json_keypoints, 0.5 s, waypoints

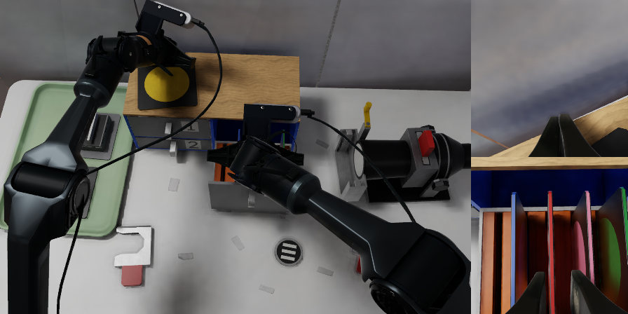R 381 -30 169, 50 -2 -87, -3 -100 1, 15. L 622 146 178, 66 -29 -69, -40 -92 1, 0. Camera -17 -7 956, 44 1 -90, 3 -100 0
{"right": {"points": [320.8, -28.1, 273.2, 381.2, -12.9, 169.1, 380.2, -48.1, 169.4]}, "left": {"points": [542.7, 181.3, 260.9, 617.6, 136.9, 177.7, 625.5, 155.2, 177.5]}}

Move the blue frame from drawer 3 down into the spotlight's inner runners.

{"right": {"points": [324.6, 1.4, 273.8, 384.1, 18.4, 169.4, 383.5, -17.8, 169.4]}, "left": {"points": [542.6, 181.2, 260.9, 617.5, 136.9, 177.6, 625.5, 155.2, 177.4]}}
